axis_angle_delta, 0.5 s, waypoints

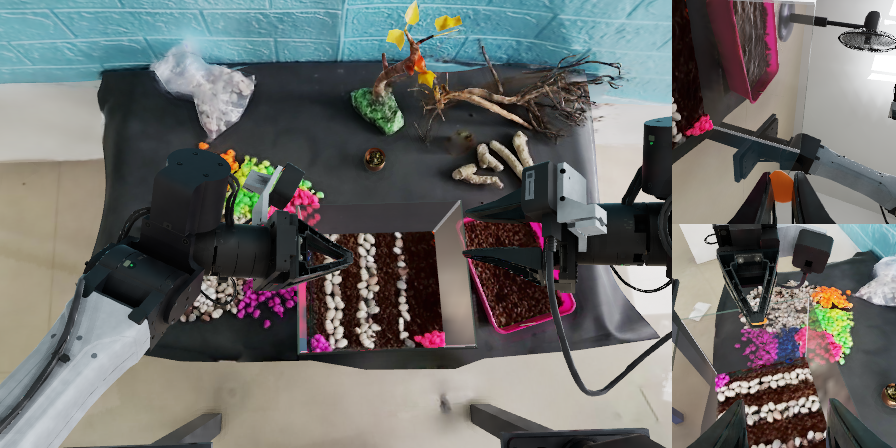R 276 -119 258, 12 89 -44, 98 -17 -6, 41. L 266 23 192, -3 -93 -37, 10 -37 92, 12. Camera 174 37 729, 24 -2 -97, -3 -100 1

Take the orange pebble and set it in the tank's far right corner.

right position: -0.2 5.6 -0.9; rotation: 0.52 -0.33 0.79 9.6; gripper: 4.0
left position: 0.7 -0.7 3.5; rotation: -0.78 -0.62 0.07 7.3; gripper: 0.8
